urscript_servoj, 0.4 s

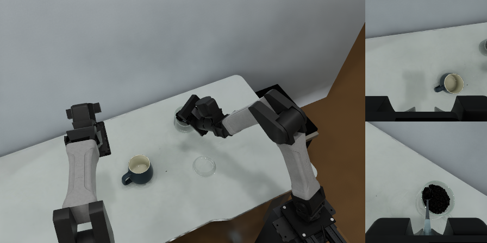R joints 15 124 64 20 2 -19, 491 -191 98, 75 16 -64, 42 -87 27, 12. L joints -15 105 92 -43 -1 -3, 426 193 272, 54 -12 -84, -20 -98 1, 34. Camera -173 213 1175, 53 -27 -80, -46 -89 0
servoj([0.2632, 2.1627, 1.1197, 0.3522, 0.0399, -0.3290]) # right
rq_move(215) # right
servoj([-0.2598, 1.8395, 1.6038, -0.7513, -0.0254, -0.0562]) # left
rq_move(138) # left

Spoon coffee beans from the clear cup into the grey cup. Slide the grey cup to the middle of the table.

servoj([0.2494, 2.1594, 1.1153, 0.3968, 0.0224, -0.0080]) # right
rq_move(255) # right
servoj([-0.2354, 1.7803, 1.5837, -0.7867, -0.0001, -0.0020]) # left
rq_move(136) # left
